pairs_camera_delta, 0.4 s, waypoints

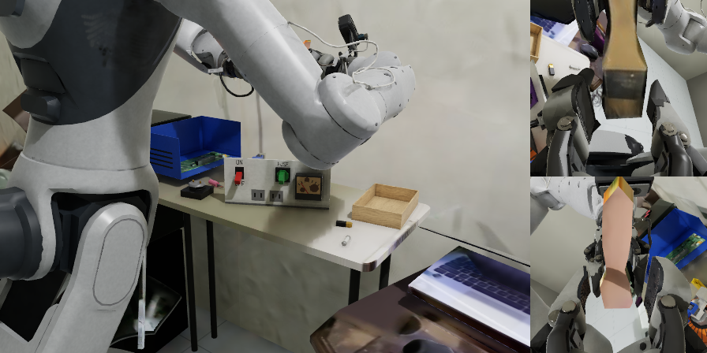R 73 -259 1071, -66 -32 68, 49 50 71, 53. L 17 -225 1081, 63 42 -65, -46 -48 -75, 45. Camera 445, 0 -95 -32

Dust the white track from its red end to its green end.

R: position x=-9 y=-5 z=+9 rotation rx=+0.2 ry=-0.1 rz=+0.1 grip=-1 | L: position x=+0 y=+0 z=+0 grip=-45
